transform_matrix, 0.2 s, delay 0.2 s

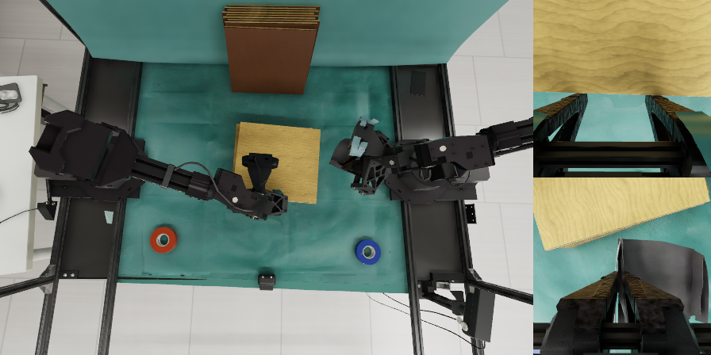R -16 -208 143, 8 46 -88, 93 -36 -10, 3. L -105 25 69, 11 0 -99, -6 -100 -1, 57. Camera -162 16 794, 17 -2 -98, 0 -100 2
right matrix: 0.363 0.929 0.078 -0.016 0.812 -0.356 0.462 -0.208 0.457 -0.105 -0.884 0.143; gripper: 0.003
left matrix: 0.992 -0.060 0.109 -0.105 -0.061 -0.998 0.004 0.025 0.109 -0.010 -0.994 0.069; gripper: 0.057

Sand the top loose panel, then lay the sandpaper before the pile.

right matrix: 0.362 0.929 0.077 -0.016 0.813 -0.355 0.461 -0.208 0.456 -0.104 -0.884 0.143; gripper: 0.000
left matrix: 0.993 -0.057 0.107 -0.114 -0.058 -0.998 0.002 0.025 0.106 -0.008 -0.994 0.074; gripper: 0.058
